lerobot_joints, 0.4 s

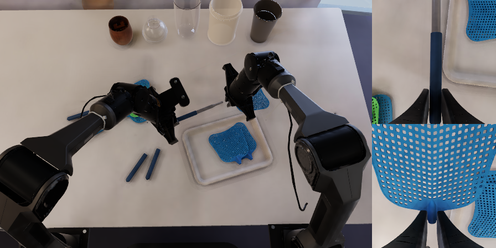R joints 20 115 -84 11 57 80, 388 -145 74, 8 17 -98, -92 -36 -14, 9. L joints -33 107 -72 -23 42 50, 324 22 87, 14 -37 -92, -93 -37 1, 13. Camera 2 -7 858, 38 -1 -93, -1 -100 0
{"right_j1.pos": 19.7, "right_j2.pos": 115.2, "right_j3.pos": -83.8, "right_j4.pos": 11.0, "right_j5.pos": 57.0, "right_j6.pos": 79.9, "right_grip.pos": 9, "left_j1.pos": -32.9, "left_j2.pos": 106.6, "left_j3.pos": -71.9, "left_j4.pos": -22.9, "left_j5.pos": 41.9, "left_j6.pos": 49.9, "left_grip.pos": 13}

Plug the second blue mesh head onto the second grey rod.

{"right_j1.pos": 20.1, "right_j2.pos": 114.4, "right_j3.pos": -84.6, "right_j4.pos": 10.0, "right_j5.pos": 57.9, "right_j6.pos": 80.7, "right_grip.pos": 0, "left_j1.pos": -33.4, "left_j2.pos": 107.5, "left_j3.pos": -72.7, "left_j4.pos": -22.2, "left_j5.pos": 42.6, "left_j6.pos": 49.3, "left_grip.pos": 0}
